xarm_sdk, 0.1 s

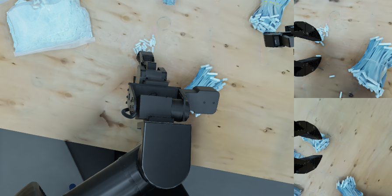R 282 -232 112, 0 0 -100, -26 97 0, 43. L 193 59 17, 16 -2 -99, -98 9 -16, 44. Camera 297 199 850, -20 -18 -96, 3 -98 18
right.set_servo_cartesian([282.3, -231.9, 111.7, 179.8, 0.1, -165.0])
right.set_gripper_position(351)
left.set_servo_cartesian([193.1, 59.3, 16.7, -170.7, -0.3, -95.4])
left.set_gripper_position(356)

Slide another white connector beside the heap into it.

right.set_servo_cartesian([282.2, -231.8, 111.7, 179.9, 0.1, -165.0])
right.set_gripper_position(348)
left.set_servo_cartesian([221.5, 57.5, 16.7, -170.4, -0.3, -95.2])
left.set_gripper_position(351)
